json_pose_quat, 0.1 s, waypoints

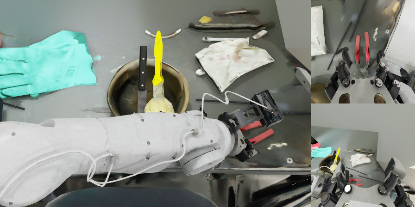R 460 -382 280, 94 24 -25, 25 -97 1, 120. L 387 -298 41, 26 -66 -71, -93 -37 1, 77. Camera 147 -7 875, 36 -9 -93, -4 -100 8
{"right": {"position": [0.460, -0.382, 0.280], "rotation": [0.073, -0.784, -0.104, -0.608], "gripper": 0.120}, "left": {"position": [0.387, -0.298, 0.041], "rotation": [0.217, 0.767, -0.516, 0.314], "gripper": 0.077}}

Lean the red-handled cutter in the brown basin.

{"right": {"position": [0.459, -0.383, 0.279]}, "left": {"position": [0.391, -0.305, 0.025], "rotation": [0.216, 0.768, -0.515, 0.314], "gripper": 0.078}}
